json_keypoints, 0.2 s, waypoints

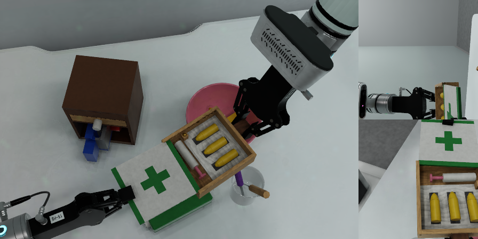R 347 -145 211, -20 45 -87, 91 41 0, 18. L 272 41 215, 20 -98 1, -1 -1 -100, 3. Camera 96 1 806, 42 -8 -90, -18 -98 0
{"right": {"points": [371.7, -199.1, 315.5, 330.1, -152.6, 211.2, 364.7, -137.1, 211.2]}, "left": {"points": [247.8, 158.9, 213.9, 272.3, 41.4, 203.2, 272.4, 41.6, 226.2]}}

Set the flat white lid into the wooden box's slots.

{"right": {"points": [371.6, -199.0, 315.6, 338.0, -149.0, 211.3, 356.2, -140.8, 211.3]}, "left": {"points": [241.2, 153.5, 213.6, 270.8, 37.2, 204.5, 270.9, 37.3, 224.5]}}
